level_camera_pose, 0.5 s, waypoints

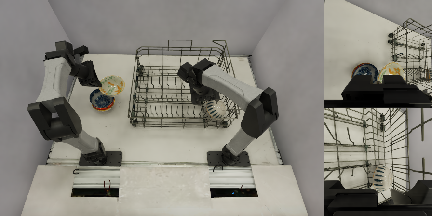R 221 708 419, 43 86 27, 90 -43 -6, 73. L -296 678 497, 35 84 41, 92 -40 4, 2. Camera 858, 0 87 49, 100 0 0
R555677355543586527590457494073 L426669374535584541592460504002

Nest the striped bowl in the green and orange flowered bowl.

R557678356548584525588453491074 L428670372539583539590457501000
